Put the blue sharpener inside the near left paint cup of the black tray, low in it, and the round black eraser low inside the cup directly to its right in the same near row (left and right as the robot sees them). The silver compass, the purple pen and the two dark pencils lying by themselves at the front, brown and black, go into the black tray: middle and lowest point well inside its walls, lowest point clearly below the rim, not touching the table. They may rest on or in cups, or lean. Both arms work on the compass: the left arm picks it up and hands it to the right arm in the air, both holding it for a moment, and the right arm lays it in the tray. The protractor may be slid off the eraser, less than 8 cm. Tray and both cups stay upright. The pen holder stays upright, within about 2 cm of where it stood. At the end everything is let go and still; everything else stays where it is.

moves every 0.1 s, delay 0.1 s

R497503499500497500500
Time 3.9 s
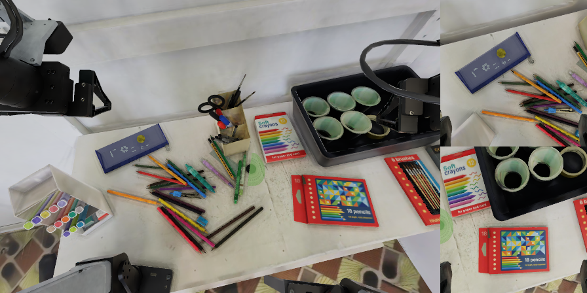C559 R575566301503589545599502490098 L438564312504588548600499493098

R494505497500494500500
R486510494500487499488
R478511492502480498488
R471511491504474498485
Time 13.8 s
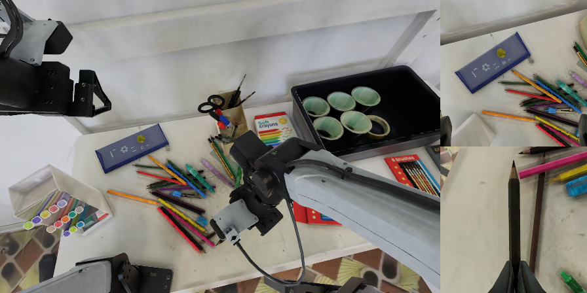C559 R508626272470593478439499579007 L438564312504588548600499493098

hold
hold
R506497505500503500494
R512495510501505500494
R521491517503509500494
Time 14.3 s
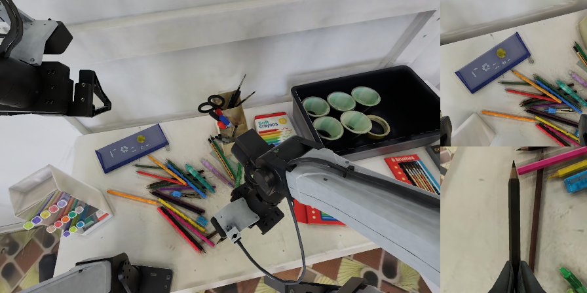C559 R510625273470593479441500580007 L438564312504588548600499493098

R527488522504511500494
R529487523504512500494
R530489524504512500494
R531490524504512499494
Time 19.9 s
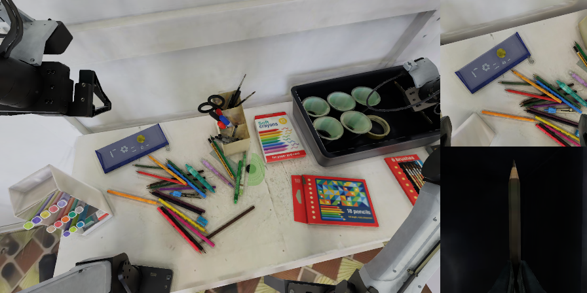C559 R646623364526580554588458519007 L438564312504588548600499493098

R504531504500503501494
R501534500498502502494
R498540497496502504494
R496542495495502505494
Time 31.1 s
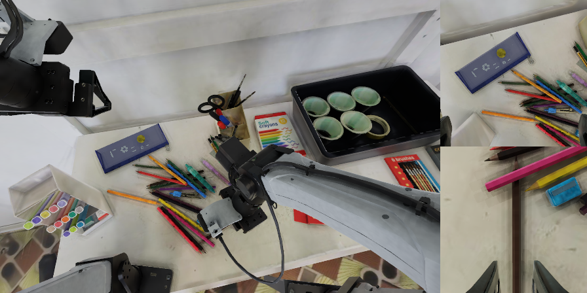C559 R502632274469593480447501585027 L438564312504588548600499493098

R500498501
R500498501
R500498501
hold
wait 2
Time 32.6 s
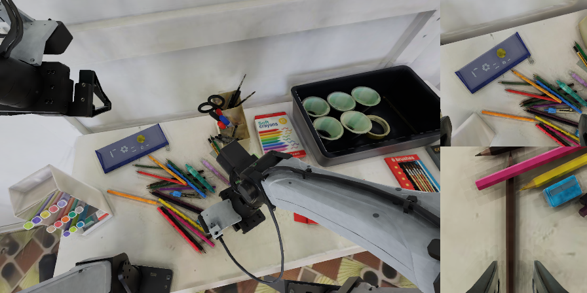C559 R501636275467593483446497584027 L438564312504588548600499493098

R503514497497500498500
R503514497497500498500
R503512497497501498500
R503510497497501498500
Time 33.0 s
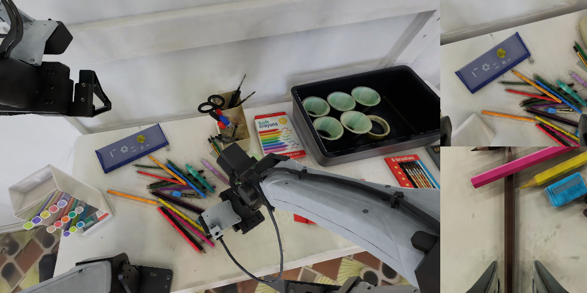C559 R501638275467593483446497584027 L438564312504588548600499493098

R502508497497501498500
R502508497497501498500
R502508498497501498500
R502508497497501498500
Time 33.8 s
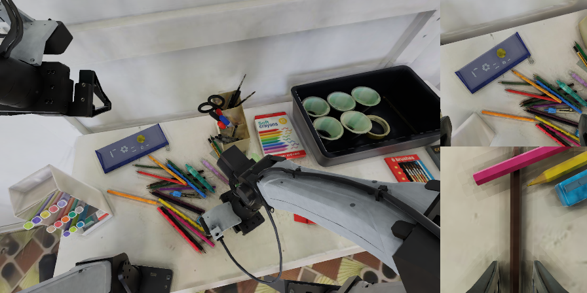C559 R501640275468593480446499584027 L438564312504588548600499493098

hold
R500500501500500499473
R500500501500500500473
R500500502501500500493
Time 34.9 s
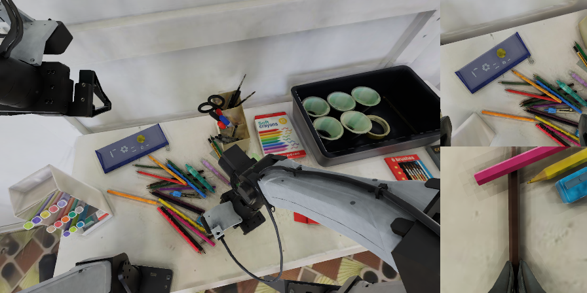C559 R503640275468593479447501585007 L438564312504588548600499493098

R525475520502498500494
R523462523504497501494
R515461524507497503494
R510466521509496504494
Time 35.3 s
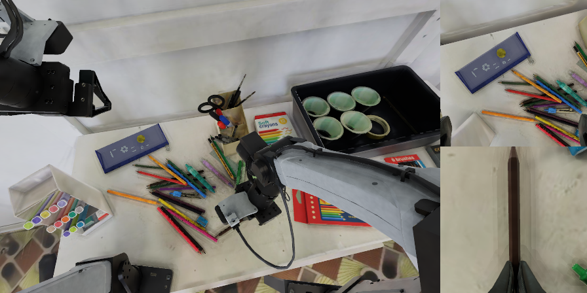C559 R512635278471592475449508585007 L438564312504588548600499493098

R505477514508497504494
R502484510506497503494
R501487508505498502494
R500488508505499502494
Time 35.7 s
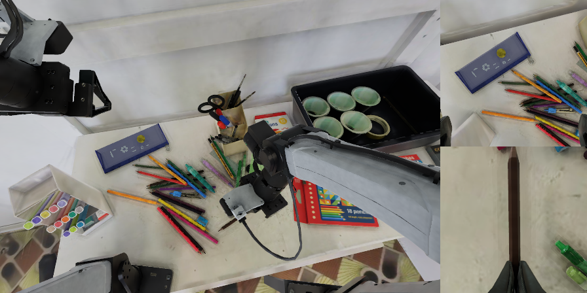C559 R513631281470593477446504584007 L438564312504588548600499493098

R500489508505500502494
R501489508505500502494
R500490507504500502494
R500493504
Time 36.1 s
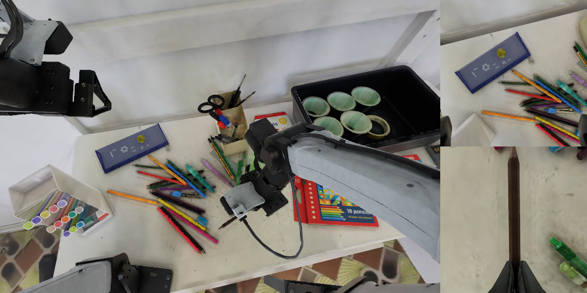C559 R513629282469593479446501584007 L438564312504588548600499493098

R500497501
hold
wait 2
R507497504501503500494
R513494508502505499494
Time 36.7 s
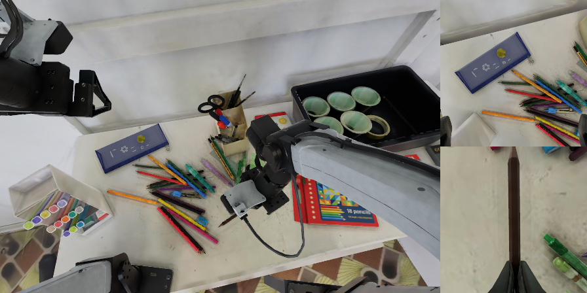C559 R514628283468593480446499584007 L438564312504588548600499493098

R523490515503509499494
R529488519503512498494
R531488521504513498494
R531488521504513498494
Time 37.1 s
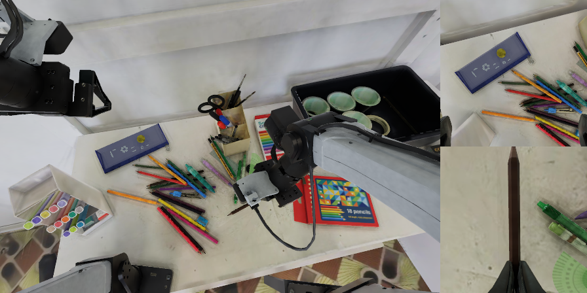C559 R522624288467594487457498590007 L438564312504588548600499493098

R532488521504513498494
R533488523504514498494
R522492515503509498494
R522493515503509498494
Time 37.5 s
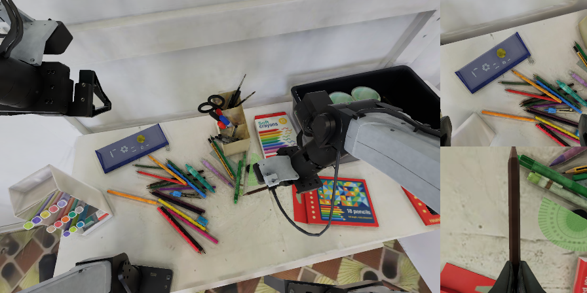C559 R533620295467594496472494596007 L438564312504588548600499493098

R526492517503511498494
R534489522504514498494
R535490523504515498494
R535492523503515498494
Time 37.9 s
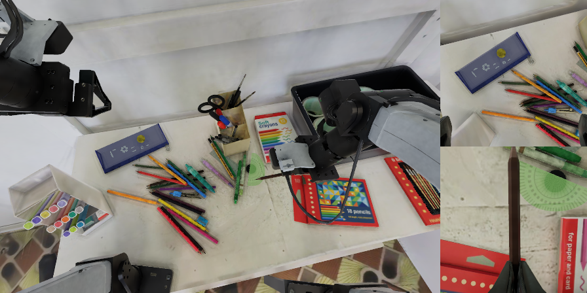C559 R542616302469595505485490598007 L438564312504588548600499493098

R534493523502515498494
R534496523501516498494
R534500523500517499494
R535502523500517499494
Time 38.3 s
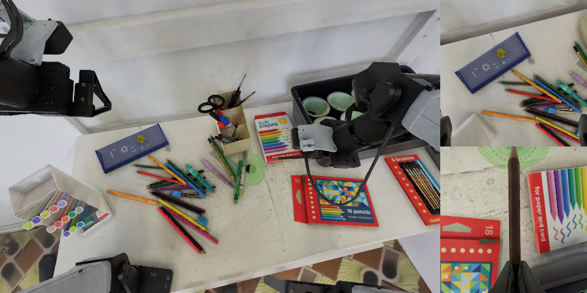C559 R554611310473595517501483599007 L438564312504588548600499493098

R535502524500517499494
R535502526500517499494
R535503527501517500494
R536505527501518500494
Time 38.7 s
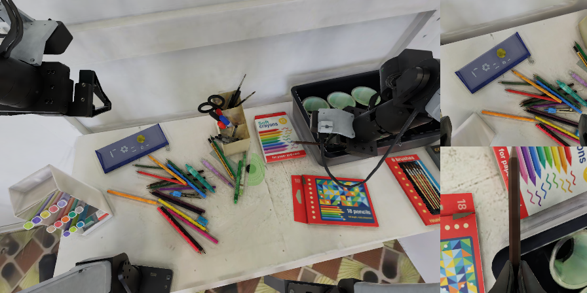C559 R566609317477594524518480596007 L438564312504588548600499493098

R536506527501518500494
R536507527501518500494
R536508527501518500494
R537509527501518500494
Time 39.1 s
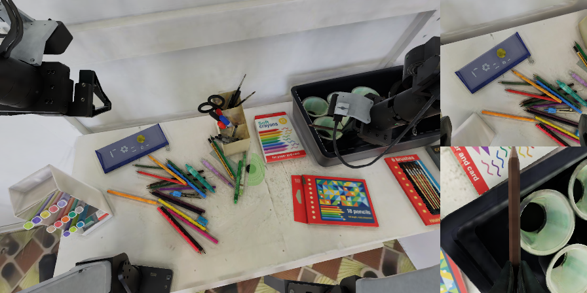C559 R578608326484593532534475591007 L438564312504588548600499493098

R537510527501519500494
R537511526501519500494
R538512525501519500494
R539512525501519500494
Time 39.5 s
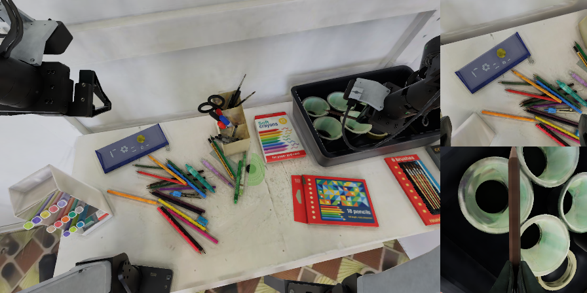C559 R590607335491592538549470582007 L438564312504588548600499493098

R540513525501519501494
R540514524502519501494
R540515524502519501494
R540516522502519501494
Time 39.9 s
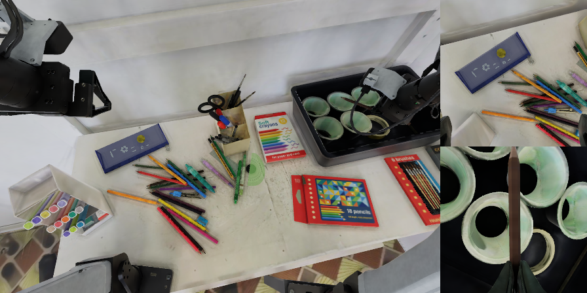C559 R603608343500590543562466571007 L438564312504588548600499493098

R541517522502519500494
R541518521501519501494
R542520520501520501494
R543521519502520501494
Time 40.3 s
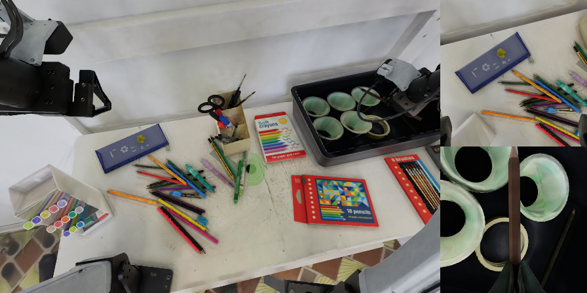C559 R616609350509588546573462557007 L438564312504588548600499493098

R543522517502520501494
R543523517502520501494
R543524517502519500494
R543525517503519500494
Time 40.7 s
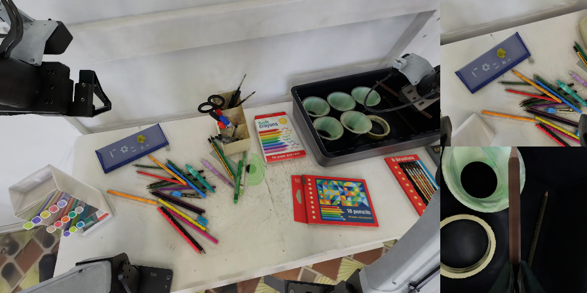C559 R630611355519586548581459541007 L438564312504588548600499493098

R530523511501514501494
R524532509500512502494
R521540510500511501494
R521547511500511502494
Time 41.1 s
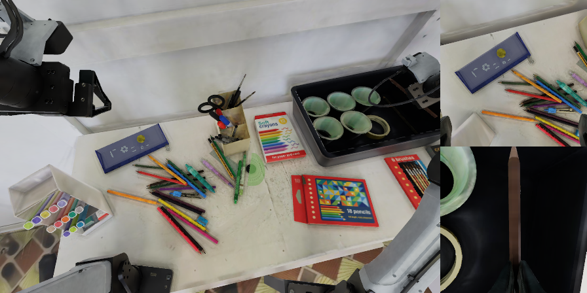C559 R640614359526584548585457529007 L438564312504588548600499493098

R517545506498509502494
R512541504498507502494
R508534504499505501494
R505532504500503501494
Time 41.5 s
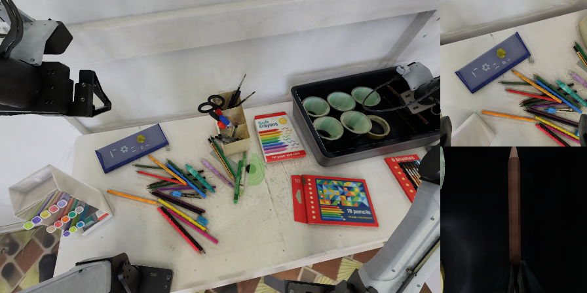C559 R644624362529584546587457524007 L438564312504588548600499493098

R503535501498503502494
R500540498496503503494
R499542496495503504494
R498542496495502504494
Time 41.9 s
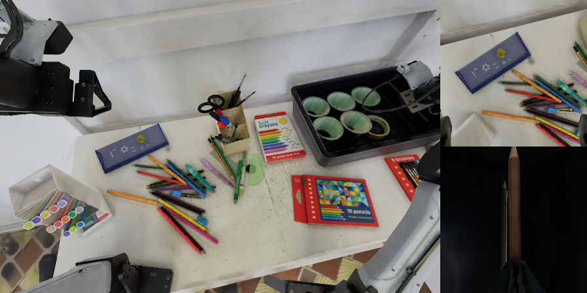C559 R646624364531582549587455521007 L438564312504588548600499493098

R498541496495502504494
R499542497495502504494
R499543497495502504494
R499540498496502504494
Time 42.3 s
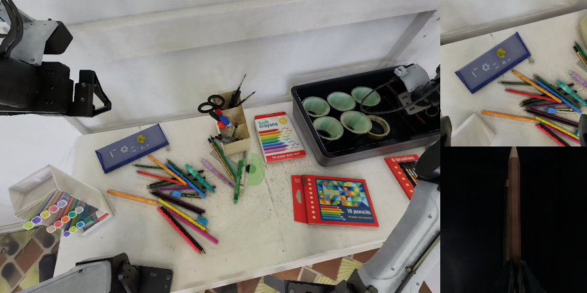C559 R646628364530582548587456522007 L438564312504588548600499493098

R499533498497502503494
R499528497497502503494
R499528496497502503494
R499528496496502503494
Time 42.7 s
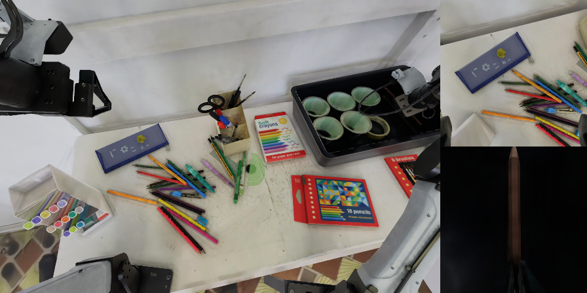C559 R646630364530583548587456522007 L438564312504588548600499493098

R499528496496502503494
R498526496496502503494
R499517497498502502494
R499507498
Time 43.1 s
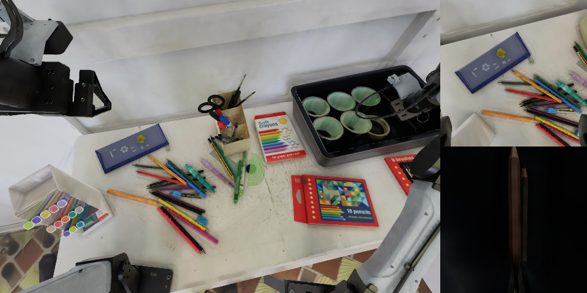C559 R646636364528584545588458522007 L438564312504588548600499493098

R499502499
hold
hold
R500497501
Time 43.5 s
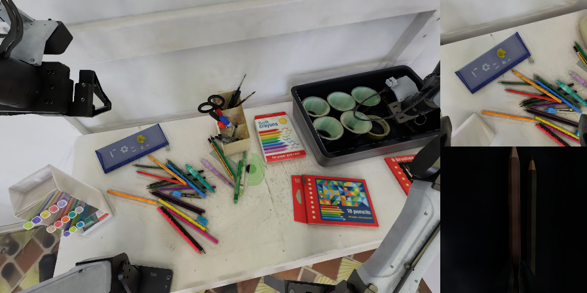C559 R646637363528585544589459521007 L438564312504588548600499493098

R500497501
R500497501
R500497501
R500497501
R500497501
R500497501
R500497501500499500514
R500497501500499500513
R500497501500500499509
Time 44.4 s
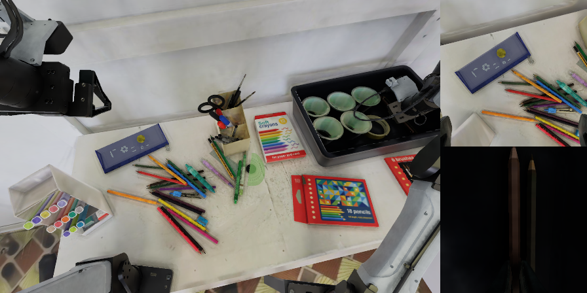C559 R646638363528585544589459521014 L438564312504588548600499493098

R501497501
R500497501
R500497501
R501489502
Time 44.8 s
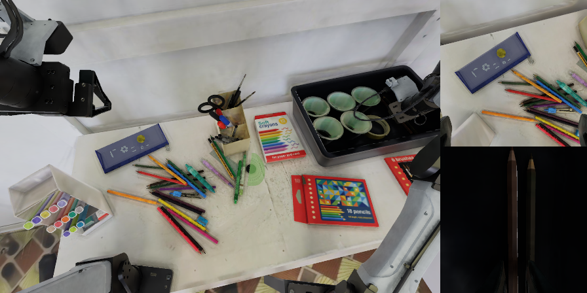C559 R646638363529585544589459521019 L438564312504588548600499493098

R501481503
R499460501
R495447497503500498500
R484449491502501499507
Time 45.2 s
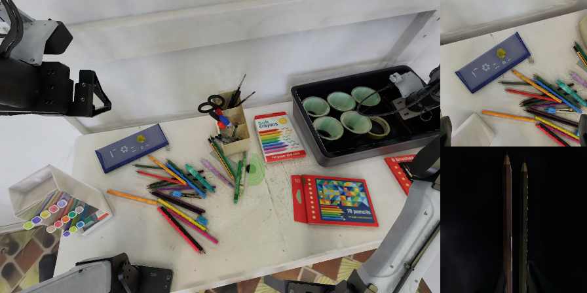C559 R645633362527587542589461522019 L438564312504588548600499493098

R476444489504503499507
R469449484503505500500
R473469489502504501500
R467485490500504502500
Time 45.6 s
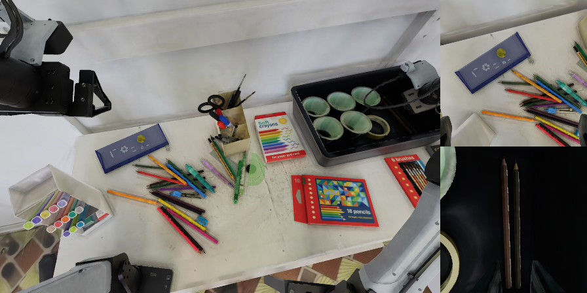C559 R640618357529586542590460518025 L438564312504588548600499493098

R462496485498505504500
R457494482499506504500
R468486489501505502500
R469482489502506501500
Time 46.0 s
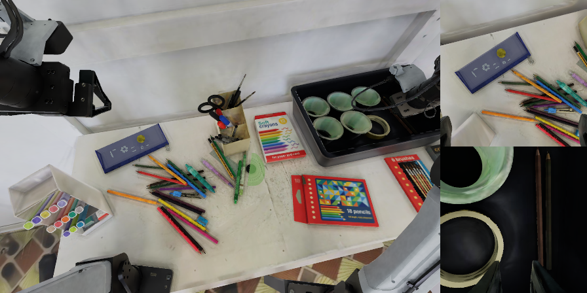C559 R629619351527589538592465517025 L438564312504588548600499493098

R466484485501507502500
R459488481500507503500
R468489487501505502500
R468489486501506502508
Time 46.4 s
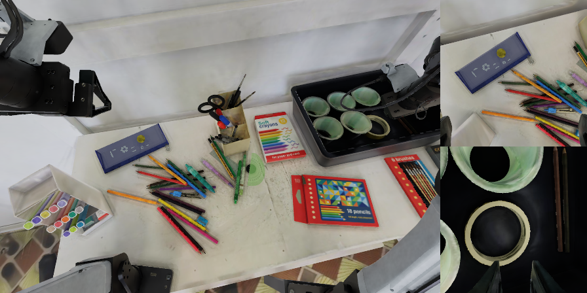C559 R619615347527589536593467512025 L438564312504588548600499493098

R465491482500507503508
R458492479499508504500
R467491484500506503500
R468492484500506503500
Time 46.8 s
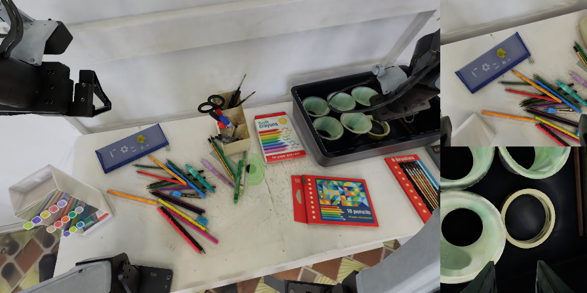C559 R609613342526591533595470508033 L438564312504588548600499493098

R466495480499507503500
R458496477498508504500
R467494483499506503500
R469494483500507502500
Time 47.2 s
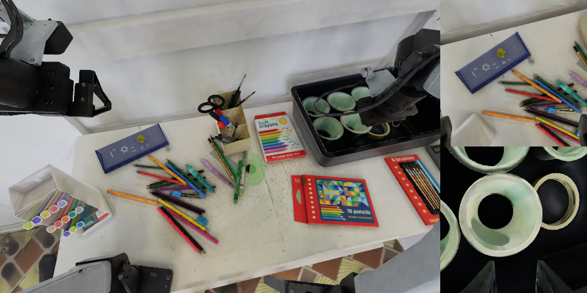C559 R598612337524592529596473504033 L438564312504588548600499493098

R467497480499508503500
R459498476498508503500
R469497482500506503500
R470497482500507502507
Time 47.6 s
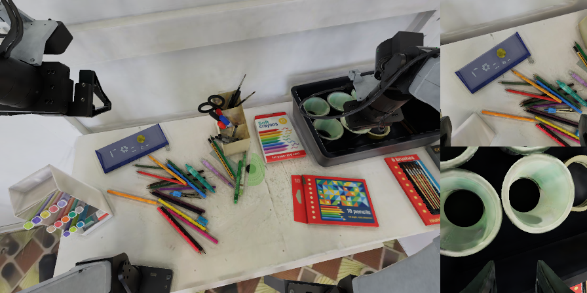C559 R588611332523594526597476500033 L438564312504588548600499493098

R467499478499508503507
R459501476498508504500
R470500482500507503500
R471500482500508502500
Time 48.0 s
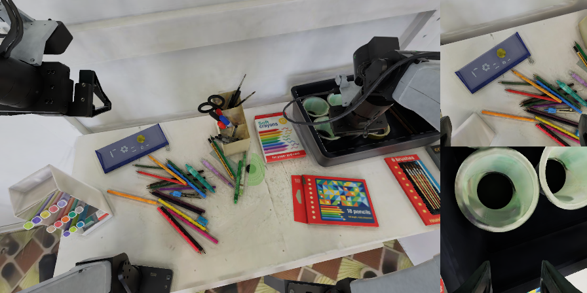C559 R577611326521595523598479495039 L438564312504588548600499493098

R468502478499508503500
R461503475498508503500
R471502481499507503500
R472503481499508502508
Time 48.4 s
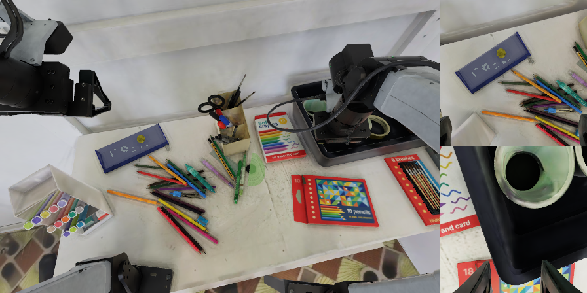C559 R566611321520596520598482491039 L438564312504588548600499493098

R469505478499509503508
R462506474498508503500
R472504479499507503500
R473504480499508503500
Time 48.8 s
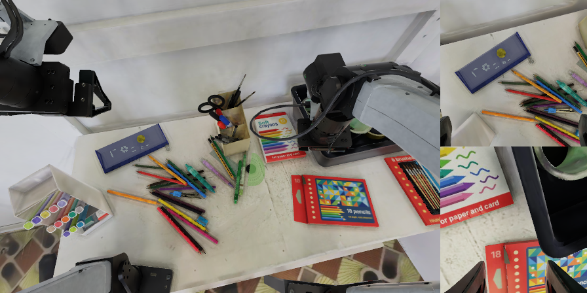C559 R556612316518597517598484486047 L438564312504588548600499493098

R469505478499509503500
R462507474498509504500
R472505479499508503500
R472505479498508504500
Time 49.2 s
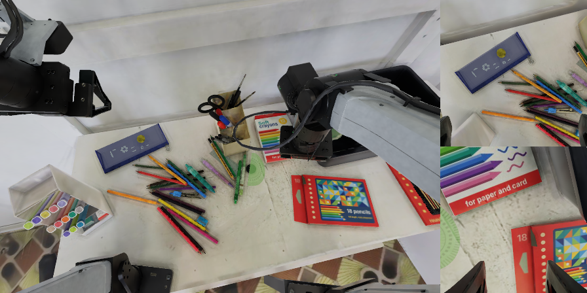C559 R545613311516597515597487481047 L438564312504588548600499493098

R468506477498508504500
R461507473497508505500
R471506478498508504500
R472507478498509504500
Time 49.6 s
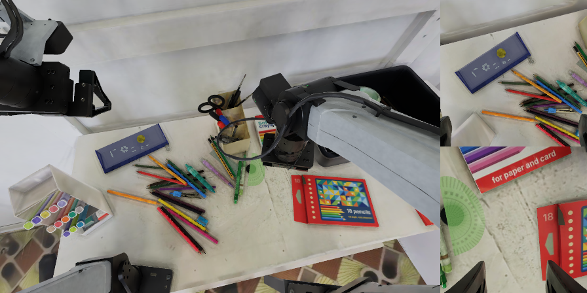C559 R535614305514598513597489476047 L438564312504588548600499493098

R469508475497509504500
R463509471496508504500
R473509477496507503500
R473510478495508503500
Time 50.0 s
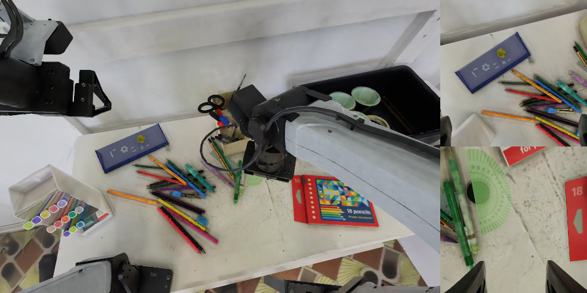C559 R524615300511599512595493471047 L438564312504588548600499493098

R470512476495509503500
R462513474494508503500
R471510480495507503500
R470508481496508503500
